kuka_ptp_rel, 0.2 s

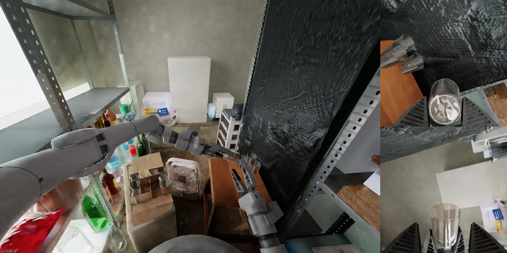R joints -84 4 8 -103 95 -26 36, 479 -189 153, 94 17 30, 25 25 -93, 71. L joints -17 23 76 -50 -90 55 -49, 536 -140 180, -10 -95 -31, -44 -24 87, 47. Base. Camera 38 25 621, 86 0 -50, 0 -100 0

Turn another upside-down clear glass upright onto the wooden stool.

R: PTP_REL {A1 0.01, A2 0.00, A3 -0.06, A4 0.00, A5 0.13, A6 -0.18, A7 0.02}
R: GRIP(73.3)
L: PTP_REL {A1 0.67, A2 0.19, A3 -0.50, A4 -0.87, A5 -0.75, A6 -0.29, A7 1.24}
L: GRIP(33.2)
